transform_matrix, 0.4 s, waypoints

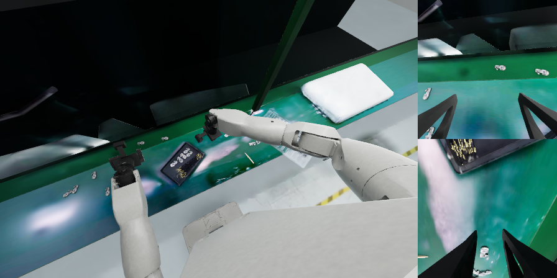R 555 -177 74, 2 1 -100, 99 15 2, 37. L 600 273 170, 80 7 -60, -1 -99 -14, 89. Base. Head -25 62. Camera 183 33 875, 41 -21 -89, -43 -90 2
right matrix: -0.152 0.988 0.016 0.555 0.988 0.151 0.010 -0.177 0.008 0.017 -1.000 0.074; gripper: 0.037
left matrix: 0.606 -0.013 0.795 0.600 -0.116 -0.991 0.072 0.273 0.787 -0.136 -0.602 0.170; gripper: 0.089
base: 0.000 0.000 0.000
head: -0.437 1.075

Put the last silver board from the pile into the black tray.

right matrix: 0.000 1.000 0.011 0.560 1.000 0.000 -0.010 -0.301 -0.010 0.011 -1.000 0.047; gripper: 0.039
left matrix: 0.606 -0.013 0.796 0.600 -0.116 -0.991 0.072 0.273 0.787 -0.136 -0.602 0.170
head: -0.437 1.073
